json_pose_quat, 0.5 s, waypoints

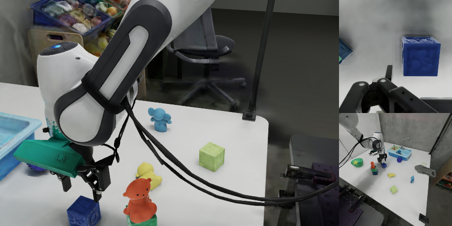R 664 24 90, 0 0 -100, 98 -18 0, 80. Camera 333 551 644, 21 -84 -50, -97 -24 0
{"arm": {"position": [0.664, 0.024, 0.090], "rotation": [0.001, -0.770, -0.639, 0.001], "gripper": 0.080}}

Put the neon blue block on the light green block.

{"arm": {"position": [0.667, 0.025, 0.031], "rotation": [0.001, -0.768, -0.640, -0.001]}}
